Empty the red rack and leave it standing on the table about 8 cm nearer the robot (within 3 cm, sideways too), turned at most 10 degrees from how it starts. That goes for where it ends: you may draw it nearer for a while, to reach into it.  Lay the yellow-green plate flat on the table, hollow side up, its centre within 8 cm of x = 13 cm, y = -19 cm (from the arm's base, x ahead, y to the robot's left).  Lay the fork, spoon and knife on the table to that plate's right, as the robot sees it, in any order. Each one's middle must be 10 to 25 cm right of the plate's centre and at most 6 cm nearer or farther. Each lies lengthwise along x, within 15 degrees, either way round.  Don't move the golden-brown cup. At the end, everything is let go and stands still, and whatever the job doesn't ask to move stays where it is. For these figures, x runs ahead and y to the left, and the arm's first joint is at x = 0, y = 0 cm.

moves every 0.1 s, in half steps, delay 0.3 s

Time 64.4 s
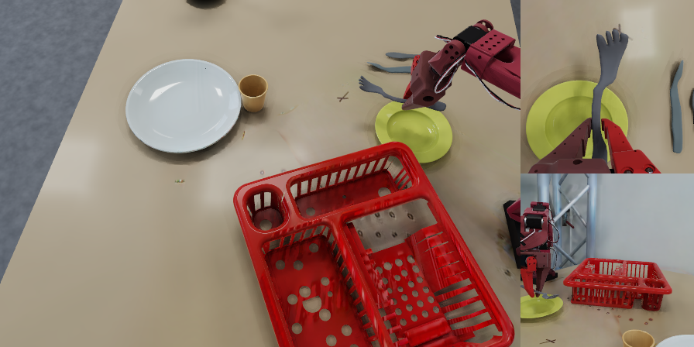C562 R562629352489598518482516403007

R531518546503486493494
R524514538503490495494
R513508519
R513510515499496497494
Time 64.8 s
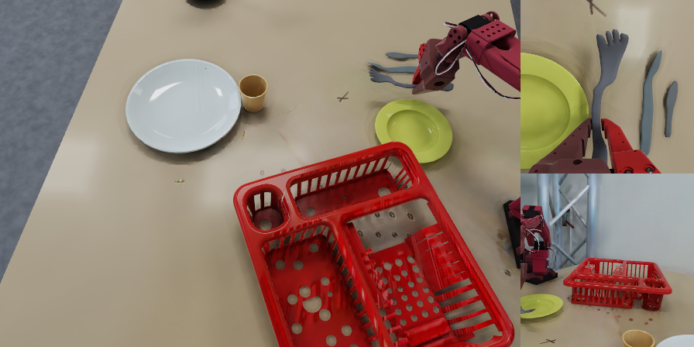C562 R569633363491597521495521402007

R515512516500494496494
R515516516
R511512514499496497494
R510510511
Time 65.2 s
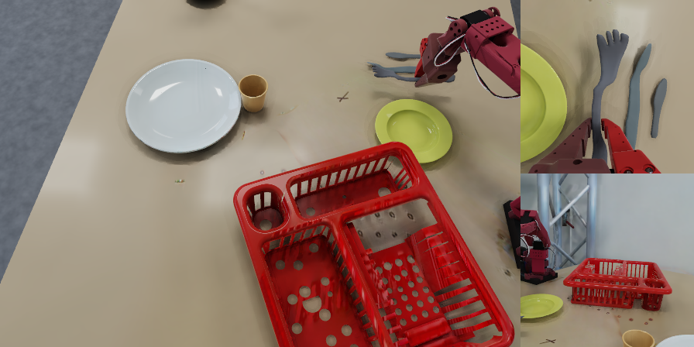C562 R571635368492597522500522403007

R508512506
R505514503
R504514502
R504516500496498498494
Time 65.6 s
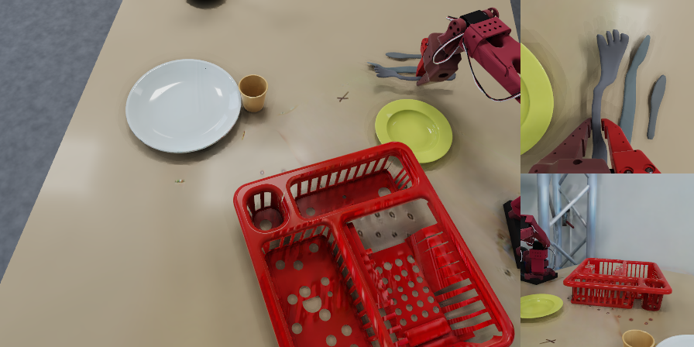C562 R573637370493597522503522402007

R504512500496498498514
R504504502500500500511
R503502499500500500508
hold
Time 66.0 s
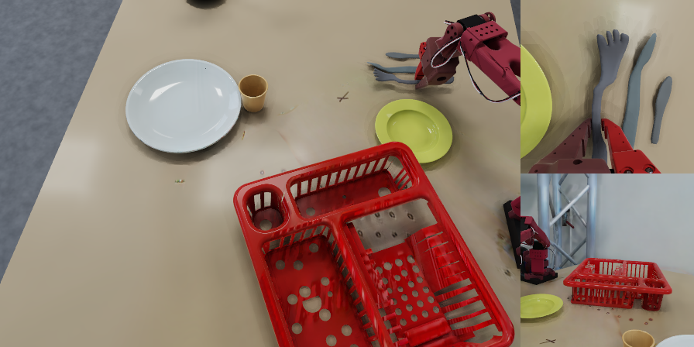C562 R573640370493598521503521402007

R504504500
hold
hold
hold
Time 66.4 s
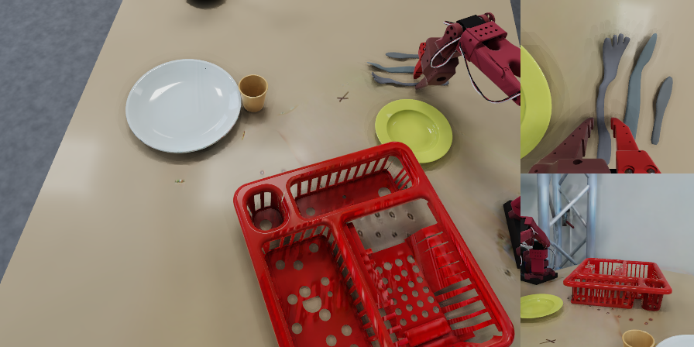C562 R573640370493598521503521402016

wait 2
R502486496
R502474492
R508456484
R512442479500502500500
R525446472500506500516
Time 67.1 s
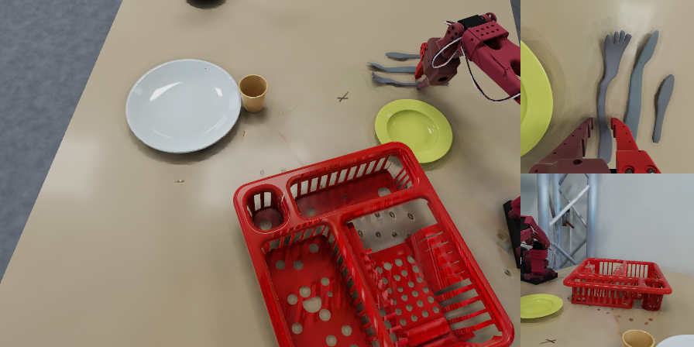C562 R574639370494598521503521402016

R535454468500510500516
R541456466500512500524
R541456466500512500516
R524476478500506500510
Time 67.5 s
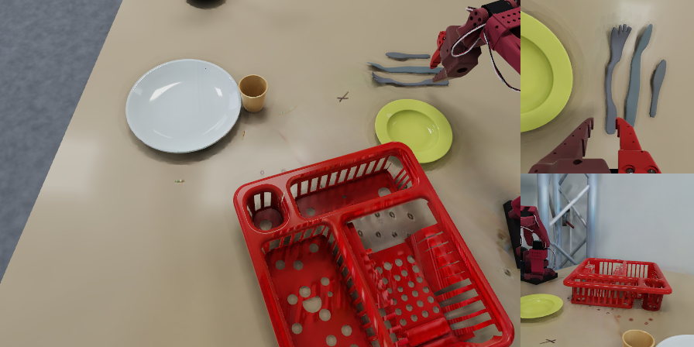C562 R577629365494598520501520402024

R506492492
hold
hold
hold
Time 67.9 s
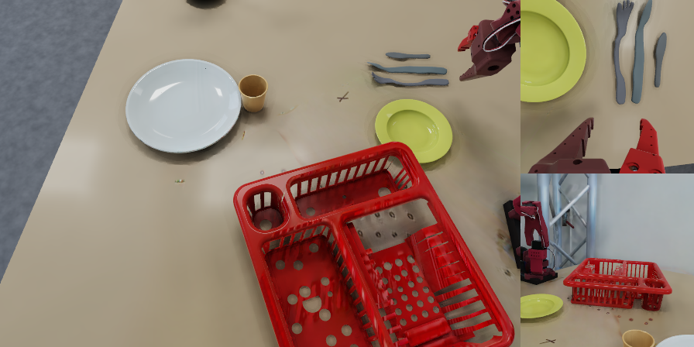C562 R584623360496598521495521402044

hold
hold
hold
hold
hold
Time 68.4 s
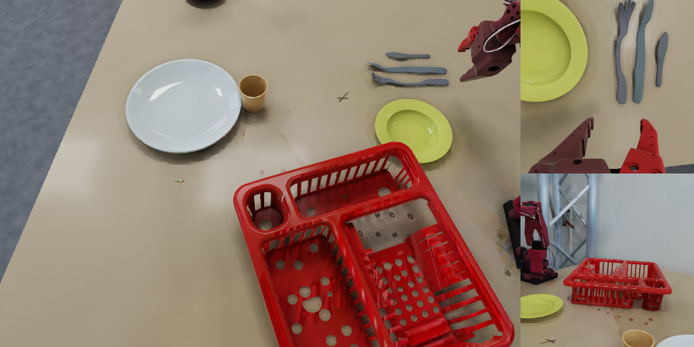C562 R584623360496598521495521402044

hold
hold
hold
hold
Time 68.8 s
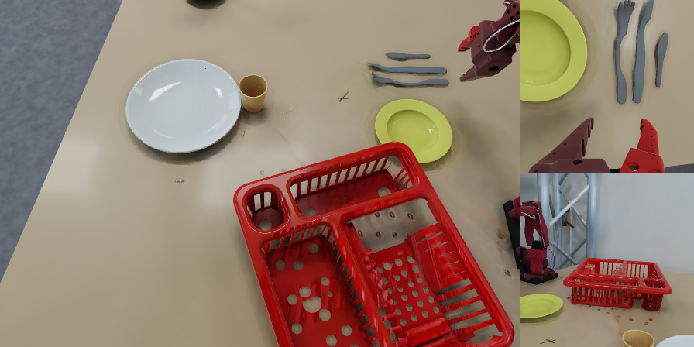C562 R584623360496598521495521402044

hold
hold
hold
hold
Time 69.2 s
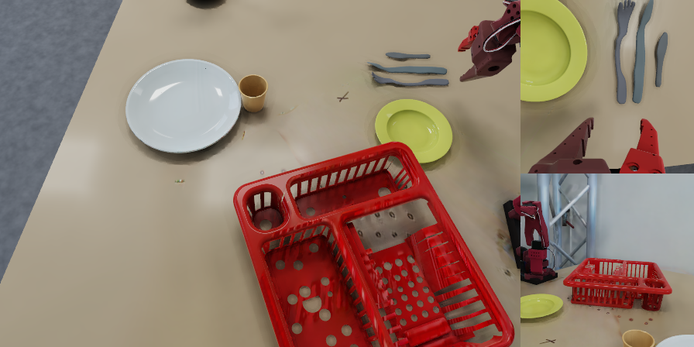C562 R584623360496598521495521402044

done
